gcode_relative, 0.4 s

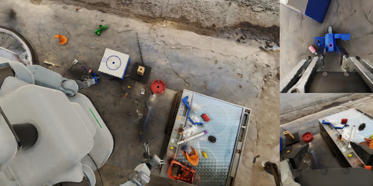R 303 -346 375, 80 19 -57, 23 -97 0, 101. L 139 294 36, 37 21 -90, -39 -85 -36, 26. Camera 319 -126 1253, 6 9 -99, 83 -56 0

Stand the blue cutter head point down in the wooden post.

T2 G91 G1 X11.4 Y-20.0 Z66.6 A-9.4 B5.9 C16.4 S0.0
